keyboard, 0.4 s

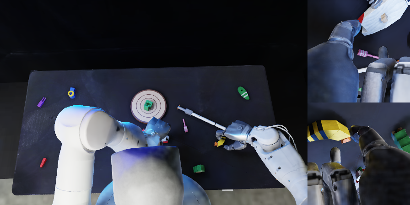R 297 1190 272, -23 97 -13, 48 0 -88, 30, tips -47 -75 201, -46 -115 201, -26 -75 100, -5 -78 94, 13 -85 83. L 25 1158 295, -1 100 5, 25 -5 97, 48, tips -48 68 198, -47 125 199, -25 76 99, -4 79 94, 15 84 84. Camera 1231, -1 93 36, 100 1 0

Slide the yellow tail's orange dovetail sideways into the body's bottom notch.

R> a2 f9 w3 L> z3
